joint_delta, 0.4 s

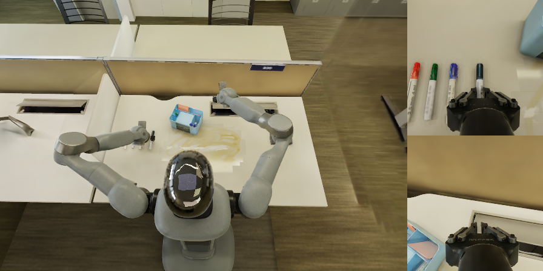R joints 27 64 -79 68 127 -33 32, 742 -112 143, 56 14 -81, 20 -98 -3, 10. L joints -44 -31 118 -104 -132 16 -31, 502 322 15, 40 -1 -92, 0 -100 1, 15. Camera -167 -44 1301, 48 1 -88, 2 -100 0

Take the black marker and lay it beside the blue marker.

R499514437445493517436499 L500500500500501500500485
